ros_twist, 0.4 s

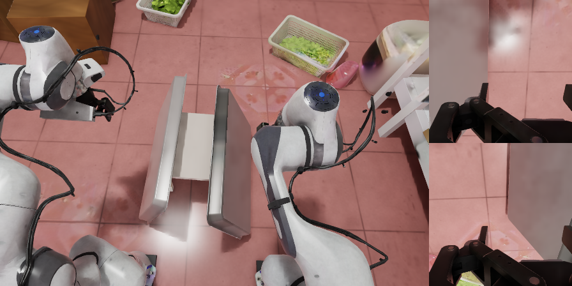R 394 -203 516, 25 -1 -97, 1 100 0, 88. L 428 386 508, 0 0 -100, -1 100 0, 88. Camera -11 -3 1259, 45 0 -89, 5 -100 3

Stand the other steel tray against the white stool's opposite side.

right_twist: {linear: {x: -0.001, y: -0.001, z: 0.000}, angular: {x: 0.00, y: 0.00, z: 0.01}}
right_gripper: {position: 0.088}
left_twist: {linear: {x: 0.000, y: 0.000, z: 0.000}, angular: {x: 0.00, y: 0.00, z: 0.00}}
left_gripper: {position: 0.088}
